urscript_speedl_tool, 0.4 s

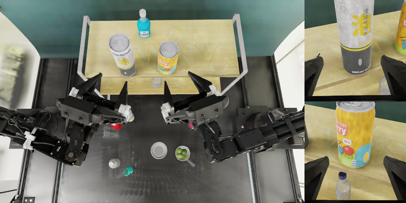R 66 486 196, -34 15 93, 94 -2 35, 67. L -114 466 190, 31 14 94, 95 2 -32, 67. Camera 894, -2 96 27, 100 2 0

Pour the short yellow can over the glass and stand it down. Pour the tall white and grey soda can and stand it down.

speedl(in_tool([0.000, 0.001, 0.005, 0.00, 0.00, 0.00]), a=5) # right
rq_move(0) # right
speedl(in_tool([-0.001, -0.002, 0.005, 0.00, -0.01, -0.02]), a=5) # left
rq_move(1) # left
